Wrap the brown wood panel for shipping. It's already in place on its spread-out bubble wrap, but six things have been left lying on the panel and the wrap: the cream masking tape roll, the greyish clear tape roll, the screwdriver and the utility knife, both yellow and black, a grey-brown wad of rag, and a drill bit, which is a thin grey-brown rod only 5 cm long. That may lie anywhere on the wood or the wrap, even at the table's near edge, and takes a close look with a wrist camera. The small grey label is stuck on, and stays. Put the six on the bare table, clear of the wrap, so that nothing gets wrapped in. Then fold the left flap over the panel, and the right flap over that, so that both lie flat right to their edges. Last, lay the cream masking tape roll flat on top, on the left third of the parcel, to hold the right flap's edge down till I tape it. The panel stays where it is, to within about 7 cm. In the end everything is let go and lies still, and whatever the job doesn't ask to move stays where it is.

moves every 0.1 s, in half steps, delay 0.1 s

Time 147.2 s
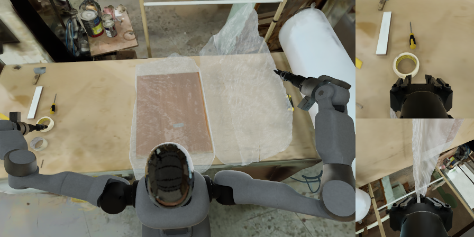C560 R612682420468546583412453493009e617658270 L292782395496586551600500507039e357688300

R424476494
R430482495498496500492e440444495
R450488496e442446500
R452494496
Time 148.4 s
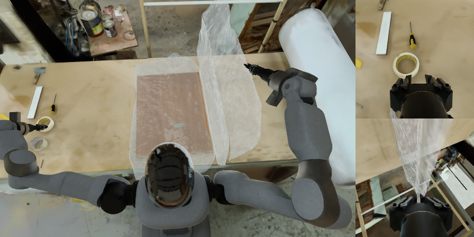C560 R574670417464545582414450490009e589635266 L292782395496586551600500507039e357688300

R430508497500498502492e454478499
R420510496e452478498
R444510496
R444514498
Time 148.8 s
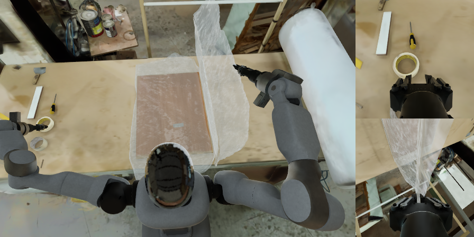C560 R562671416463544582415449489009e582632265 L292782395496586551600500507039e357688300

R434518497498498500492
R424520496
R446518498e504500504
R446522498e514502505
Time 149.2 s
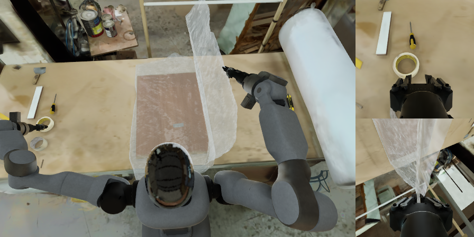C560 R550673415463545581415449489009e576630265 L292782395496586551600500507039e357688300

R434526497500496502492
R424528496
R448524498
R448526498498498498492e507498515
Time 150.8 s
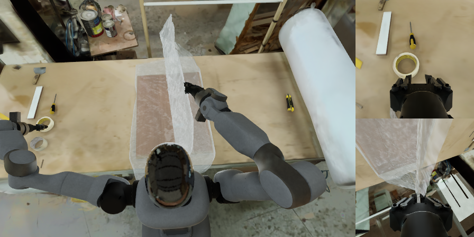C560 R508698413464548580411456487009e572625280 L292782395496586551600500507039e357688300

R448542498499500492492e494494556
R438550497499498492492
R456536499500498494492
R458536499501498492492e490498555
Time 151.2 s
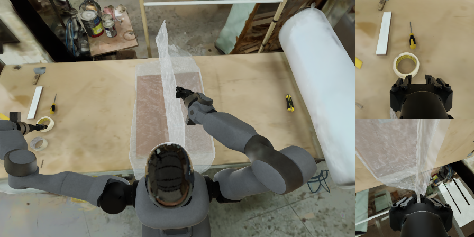C560 R498706412467551579409461486009e568624289 L292782395496586551600500507039e357688300

R450544498501500488492e487498569
R440550497501498490492
R456534499501498492492
R460536499501500490493e476504558
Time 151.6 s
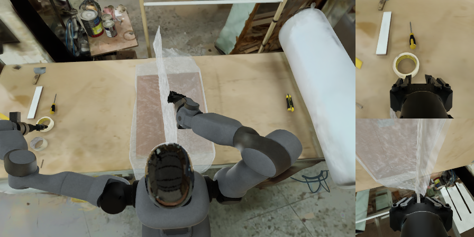C560 R490715411471553580406469486009e562623299 L292782395496586551600500507039e357688300

R452546498501500488492e468506572
R442556498499498488492
R458538499499498490492
R462538499501500490492e468514558
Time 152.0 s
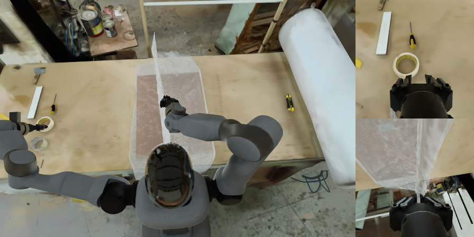C560 R481725411476555580403479486009e553624312 L292782395496586551600500507039e357688300

R456548499501500486492e468522582
R446560498499498486492
R460542499501500492492
R464544499490500503522e508538583
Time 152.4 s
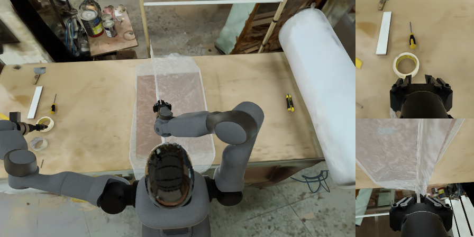C560 R474734410482556581402489485009e548629326 L292782395496586551600500507039e357688300

R458554499481498511522e520542584
R454564497477496512518
R470544494485498507506
R458524495487498513511e522542560
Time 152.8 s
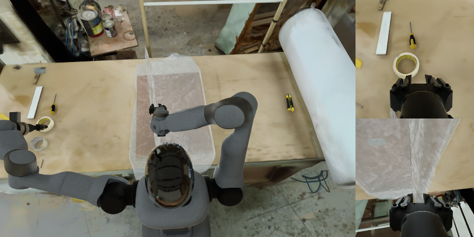C560 R468742410477563574403483485030e549636339 L292782395496586551600500507039e357688300

R441532489483498519510e526558576
R437536489480498521507
R437534489481496519500
R438532491480496521500e513560561
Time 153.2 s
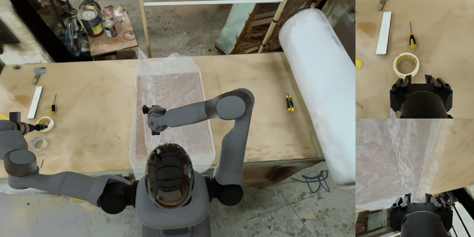C560 R456746409467566567406469485040e552644350 L292782395496586551600500507039e357688300

R442528492483498519500e515564561
R466520493489500511500
R483468481487496509500
R486424467481492513500e563500493
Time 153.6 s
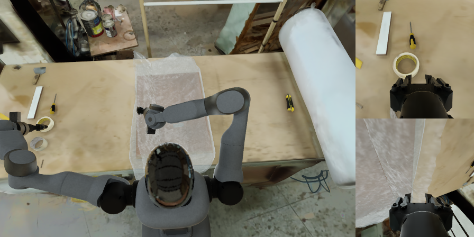C560 R447750407459570559410459487041e555652358 L292782395496586551600500507039e357688300

R487432485491496511500e544502495
R492476497
R496504496
R496504496
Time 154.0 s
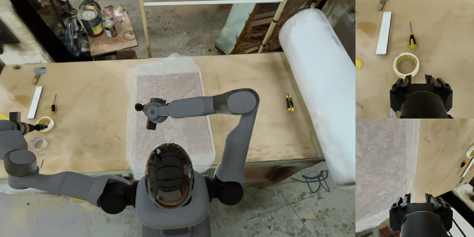C560 R446740405455570555412454487041e562652357 L292782395496586551600500507039e357688300

R496504496
R496502496
R498502496
hold
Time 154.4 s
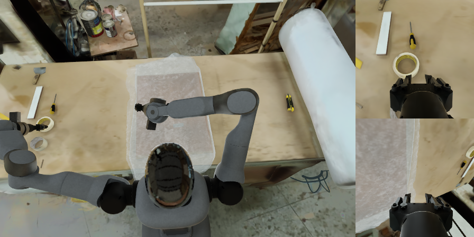C560 R446741405455571554412454487041e563652357 L292782395496586551600500507039e357688300

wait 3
R534504525498512498500e510500497
R636520587493542489500e541498489
R770542641483580481500e582500476
R697524599489558489500e560500482
R745534571483568489500e574504474
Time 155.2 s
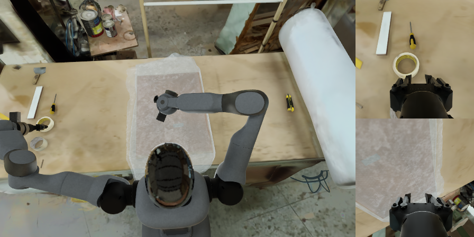C560 R478746421480578560410461521041e572653354 L292782395496586551600500507039e357688300

R864562536467604483500e604508458
R769546522477576490500e579510468
R733548466472570494500e573514465
R770562406458590495500e588520455
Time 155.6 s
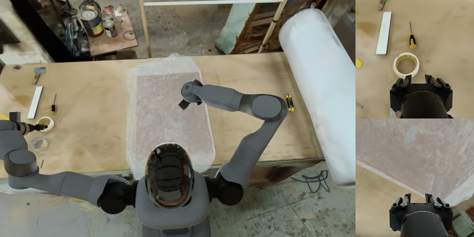C560 R532756426518588544434477572041e587654348 L292782395496586551600500507039e357688300

R689544436474562498500e565518467
R617530437480542500500e544512473
R589522435480536500500e534510477
R559516464490522499500e523508486
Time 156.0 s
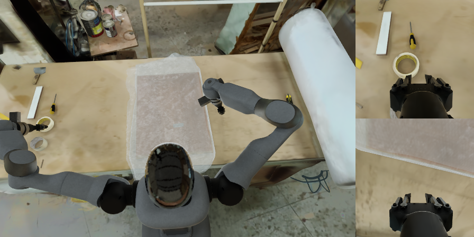C560 R568765410532594513471497596041e598657342 L292782395496586551600500507039e357688300

R510500495
hold
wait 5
L498516522
L497530542
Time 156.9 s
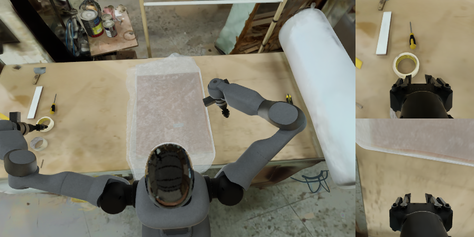C560 R572766408533594509476499597041e601658341 L292783396496586551600500507039e357688301

L494538548
L491540543
L492538527
L493530519
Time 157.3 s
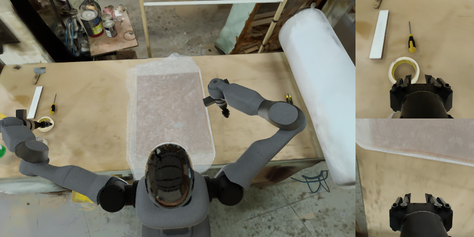C560 R572766408533594509476499597041e601658341 L291791404497586551600500507039e359695314

L495528518
L496528520
L499522518
L499516516
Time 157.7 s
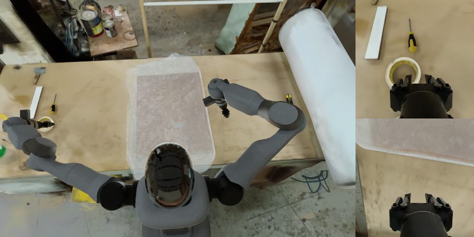C560 R572766408533594509476499597041e601658341 L290798408496586550600500507039e361701320

L499508512
L500504506
L500500504500502500461
L504500504500502500461
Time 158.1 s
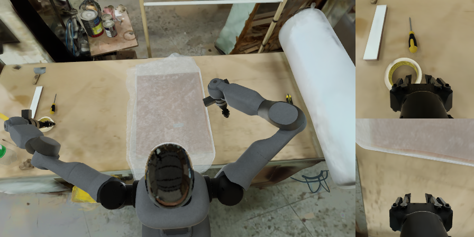C560 R572766408533594509476499597041e601658341 L290799409496586550600500507033e362704322

L502498504500500500473
L504502502500500500485
L502502502500500500485
L502500502500500500485
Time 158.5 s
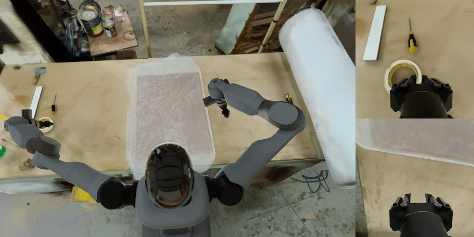C560 R572766408533594509476499597041e601658341 L290799409496586550600500507015e362704322

L500464500
L500430502
L500414504
L504418498
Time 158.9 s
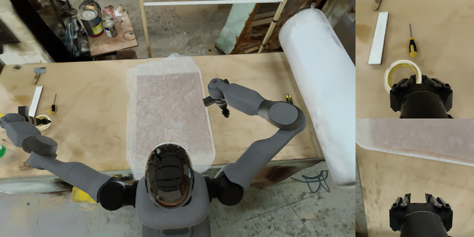C560 R572766408533594509476499597041e601658341 L290788410496586550600501507015e362698321

L502452500
L502488500e504492506
L500504496
hold
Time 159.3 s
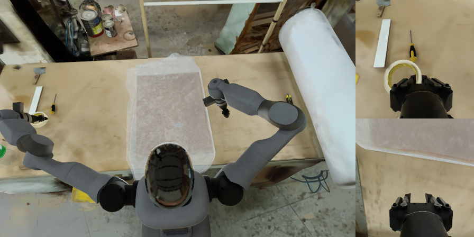C560 R572766408533594509476499597041e601658341 L290782409496586550600500507015e362693319

hold
hold
L515502511500504500490e502500504
L558508534500516498490e507494513
L617514567500532494490e514484523
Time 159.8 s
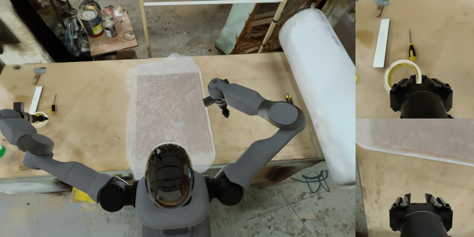C560 R572766408533594509476499597041e601658341 L292782410497586550600501504015e362692320

L680516592499546492490e522476534
L731512598498558494490e527466536
L776504593499568492490e533458537
L807498572501578492490e539458541
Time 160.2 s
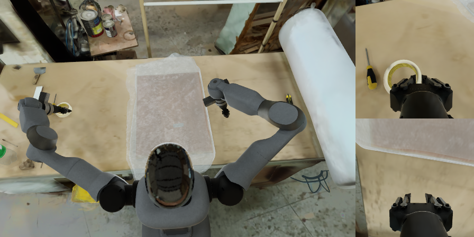C560 R572766408533594509476499597041e601658341 L330784428517587547595498469015e367687326

L824490541502584494490e543454537
L823482502500586498490e544452533
L809478469502586500490e546452530
L777476441504580498490e544454525
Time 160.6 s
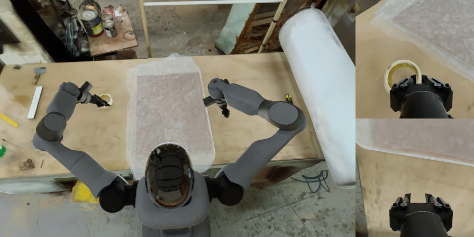C560 R572766408533594509476499597041e601658341 L394781436542586529560498420015e376678334

L731482419502572500490e539460519
L681486415502562502490e535468517
L632488428500548502490e527476512
L574494451500528502490e516486505
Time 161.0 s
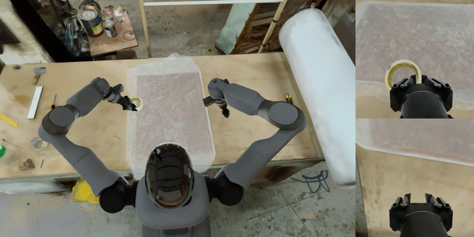C560 R572766408533594509476499597041e601658341 L441777420550586506511500401015e384670338

L528500480500510500490e504494500
L504502494
hold
hold
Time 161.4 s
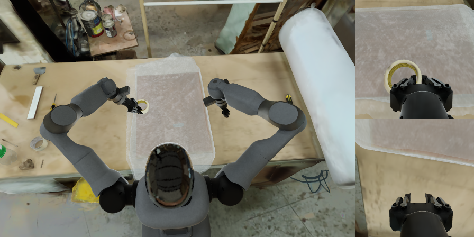C560 R572766408533594509476499597041e601658341 L444776417550586504506501400015e385669339

hold
L500520500
L500540500
L498550498
L498548500
L498536500
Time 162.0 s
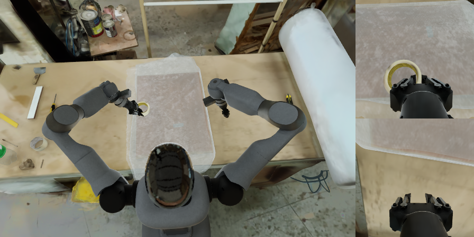C560 R572766408533594509476499597041e601658341 L445784417551586504506501400015e385671341

L496526500
L498516502
L498512502
L498506502500500500521
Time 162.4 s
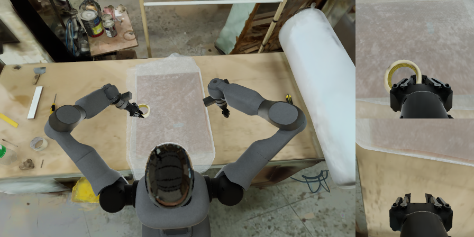C560 R572766408533594509476499597041e601658341 L445789417551586503506500400015e386674343

L498502502500500500522
L498500502500498500518
L498502500500498500505
hold
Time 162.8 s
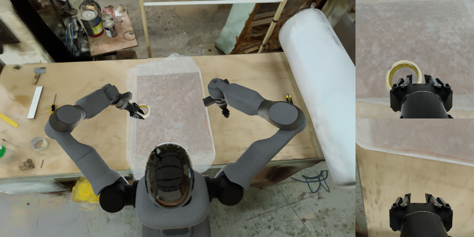C560 R572766408533594509476499597041e601658341 L445789418551586504506501400035e386674343

hold
hold
L498462500
L498424500
L498412496502500500524
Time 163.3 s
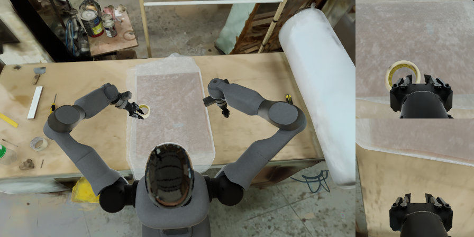C560 R572766408533594509476499597041e601658341 L444784417551586503507500400035e385672341

L497426482502502500524
L496432474500502500516
L494432473
L496430476
